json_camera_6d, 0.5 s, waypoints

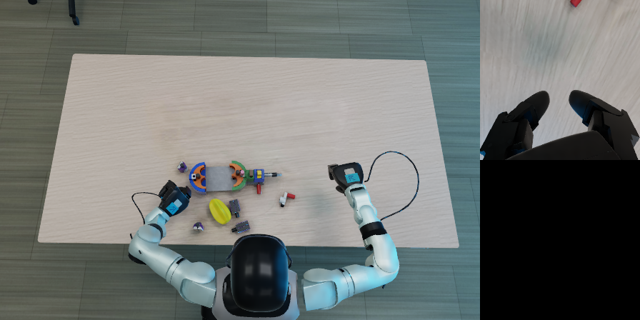R 316 74 1084, -3 29 96, -41 -87 25, 23, tips -11 66 126, -10 97 124, -47 42 56. L -234 106 1161, -27 -38 88, 92 -37 12, 11, tips 9 71 124, 9 90 127, 46 40 54. Camera 1200, 1 -30 -95
{"right": {"position": [0.316, 0.074, 1.084], "rotation": [-0.909, 0.390, -0.143, -0.415, -0.875, 0.250], "gripper": 0.023, "thumb": [-0.011, 0.066, 0.126], "index": [-0.010, 0.097, 0.124], "middle": [-0.047, 0.042, 0.056]}, "left": {"position": [-0.234, 0.106, 1.161], "rotation": [-0.278, -0.846, -0.455, 0.921, -0.369, 0.124], "gripper": 0.011, "thumb": [0.009, 0.071, 0.124], "index": [0.009, 0.090, 0.127], "middle": [0.046, 0.040, 0.054]}}

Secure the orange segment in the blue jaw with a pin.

{"right": {"position": [0.315, 0.074, 1.084], "rotation": [-0.909, 0.390, -0.143, -0.415, -0.873, 0.255], "gripper": 0.028, "thumb": [-0.011, 0.068, 0.125], "index": [-0.010, 0.096, 0.123], "middle": [-0.047, 0.042, 0.056]}, "left": {"position": [-0.204, 0.077, 1.125], "rotation": [-0.758, -0.652, 0.004, 0.649, -0.754, 0.101], "gripper": 0.000, "thumb": [0.009, 0.071, 0.124], "index": [0.009, 0.090, 0.127], "middle": [0.046, 0.040, 0.054]}}
